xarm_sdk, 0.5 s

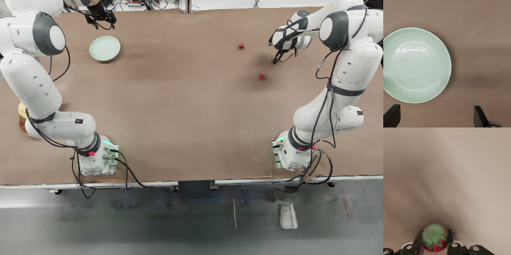R 547 -543 14, 0 0 -100, 81 -58 0, 26. L 639 479 208, 0 0 -100, 1 -100 0, 85. Camera -312 24 1131, 35 -1 -94, -3 -100 0
right.set_servo_cartesian([546.6, -542.5, 14.1, -179.9, -0.3, 54.3])
right.set_gripper_position(262)
left.set_servo_cartesian([639.5, 479.5, 207.8, 179.9, -0.2, 0.3])
left.set_gripper_position(850)

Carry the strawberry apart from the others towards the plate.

right.set_servo_cartesian([550.9, -541.6, 12.2, -179.8, 0.2, 53.4])
right.set_gripper_position(0)
left.set_servo_cartesian([639.4, 479.5, 207.8, 179.9, -0.1, 0.3])
